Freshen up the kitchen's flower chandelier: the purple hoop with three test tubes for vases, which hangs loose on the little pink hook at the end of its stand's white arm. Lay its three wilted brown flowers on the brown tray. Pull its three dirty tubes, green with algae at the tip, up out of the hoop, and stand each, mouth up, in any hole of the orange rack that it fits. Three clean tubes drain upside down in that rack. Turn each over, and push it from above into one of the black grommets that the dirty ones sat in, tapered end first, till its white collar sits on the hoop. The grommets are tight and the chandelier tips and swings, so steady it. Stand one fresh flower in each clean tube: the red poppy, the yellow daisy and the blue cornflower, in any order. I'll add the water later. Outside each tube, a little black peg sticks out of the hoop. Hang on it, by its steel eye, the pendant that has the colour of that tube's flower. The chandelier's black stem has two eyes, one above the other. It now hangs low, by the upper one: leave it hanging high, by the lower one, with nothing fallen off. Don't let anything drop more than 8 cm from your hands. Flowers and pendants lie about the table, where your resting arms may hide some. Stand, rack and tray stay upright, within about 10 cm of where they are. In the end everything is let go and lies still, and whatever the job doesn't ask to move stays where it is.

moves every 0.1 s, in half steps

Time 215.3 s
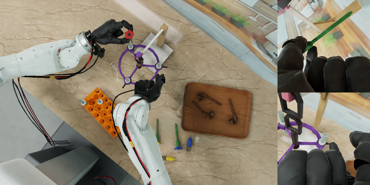C585 R518768292559505580521403491031e519740180 L489758327591492459541496591009e367742285

L499522498
L501522498
L501522498
L501530498
L499536498
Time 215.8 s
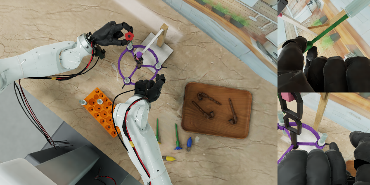C585 R518768292559505580521403491031e519740180 L489764327591492459541495591009e369744283

L501542498
L501542498
L501536498
L501522498
L501518498
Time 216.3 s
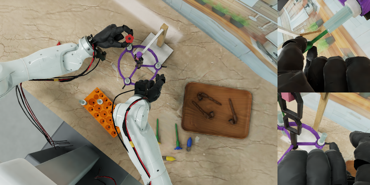C585 R518768292559505580521403491031e519740180 L489771327591492459541496591009e373746282

L501518498
L501520496
L501520496
L499520498
L501518498
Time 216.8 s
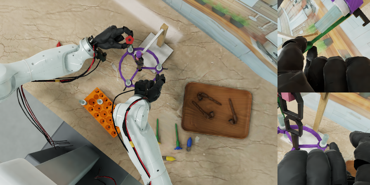C585 R518768292559505580521403491031e519740180 L489775327591492459541496591009e375748281

L501514498
L501508496
L501504498
L501504498
L501502496
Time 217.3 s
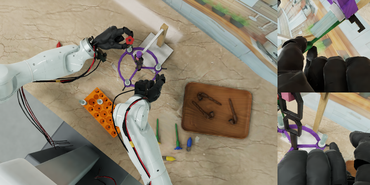C585 R518768292559505580521403491031e519740180 L489776327591492459541496591009e376748280

L501502496
hold
hold
hold
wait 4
L500484500
